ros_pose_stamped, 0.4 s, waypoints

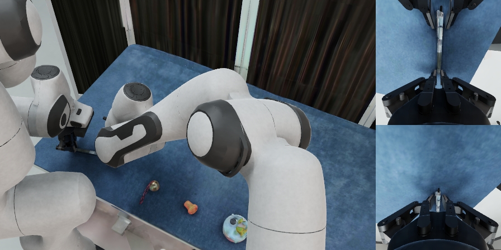R 321 355 22, -13 37 -92, -95 -30 1, 23. L 288 469 24, -2 4 -100, -95 -30 0, 9. Camera -125 -158 986, 54 28 -79, 46 -89 0
right_pose: {position: {x: 0.3212, y: 0.3549, z: 0.0217}, orientation: {x: -0.789, y: 0.582, z: 0.162, w: 0.112}}
right_gripper: {position: 0.0235}
left_pose: {position: {x: 0.2881, y: 0.4693, z: 0.0237}, orientation: {x: -0.806, y: 0.592, z: 0.019, w: 0.013}}
left_gripper: {position: 0.0086}

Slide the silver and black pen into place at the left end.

right_pose: {position: {x: 0.3242, y: 0.3557, z: 0.0231}, orientation: {x: -0.788, y: 0.583, z: 0.161, w: 0.115}}
right_gripper: {position: 0.0238}
left_pose: {position: {x: 0.2877, y: 0.4700, z: 0.0237}, orientation: {x: -0.806, y: 0.592, z: 0.020, w: 0.013}}
left_gripper: {position: 0.0000}
